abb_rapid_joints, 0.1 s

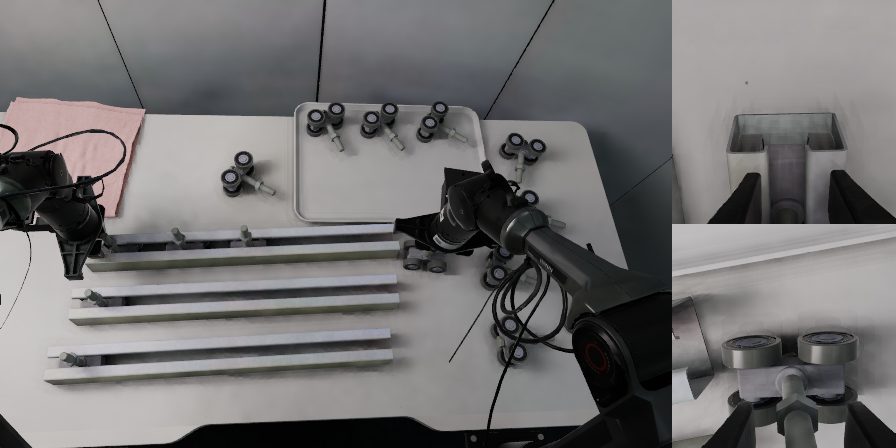R joints 17 106 -64 -6 47 30, 343 -223 80, 13 -3 -99, -15 -99 1, 39. L joints 5 113 -69 -1 50 -88, 354 335 54, 0 0 -100, 100 5 0, 30. Camera 28 22 843, 42 -9 -90, -3 -100 9
T_ROB_R: MoveAbsJ [16.8,105.9,-63.6,-6.4,46.6,29.6], vmax, fine, tool0;
T_ROB_R: g_MoveTo 38.8;
T_ROB_L: MoveAbsJ [4.7,113.1,-68.6,-0.7,50.2,-88.0], vmax, fine, tool0;
T_ROB_L: g_MoveTo 29.9;

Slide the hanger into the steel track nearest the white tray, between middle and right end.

T_ROB_R: MoveAbsJ [16.9,105.2,-63.0,-7.1,46.1,30.3], vmax, fine, tool0;
T_ROB_R: g_MoveTo 40.0;
T_ROB_L: MoveAbsJ [4.8,114.9,-67.7,-0.5,49.2,-87.6], vmax, fine, tool0;
T_ROB_L: g_MoveTo 30.2;
